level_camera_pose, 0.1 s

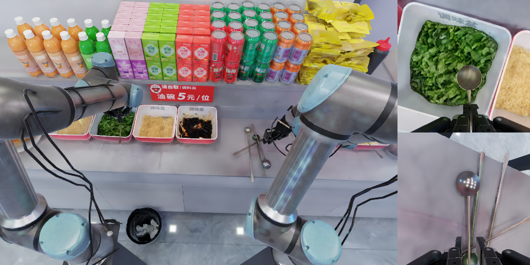R 353 989 618, -38 93 -2, -90 -37 -21, 23. L -331 898 665, -1 99 -12, 98 3 21, 5. Camera 1052, 2 83 56, 100 -3 0
R588747405462593498410463479023 L417724416499599488598503521005

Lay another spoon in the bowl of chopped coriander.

L412728417500599488599501512000
